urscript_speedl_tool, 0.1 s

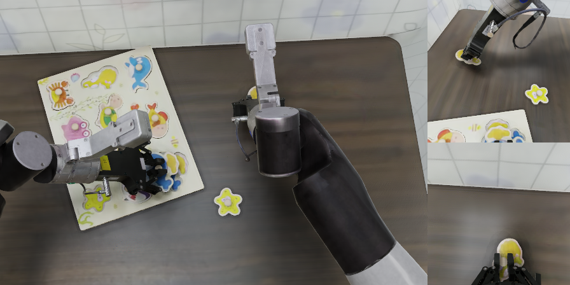R 72 932 396, -5 81 58, 99 -1 10, 11. L -96 937 276, 69 71 18, 26 0 -97, 11. Camera 978, 0 95 32, 100 0 0

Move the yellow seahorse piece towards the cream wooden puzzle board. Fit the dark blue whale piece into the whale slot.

speedl(in_tool([-0.014, -0.071, 0.007, -0.09, 0.01, 0.20]), a=5) # right
rq_move(254) # right
speedl(in_tool([-0.016, -0.004, 0.008, 0.00, 0.00, 0.00]), a=5) # left
rq_move(255) # left
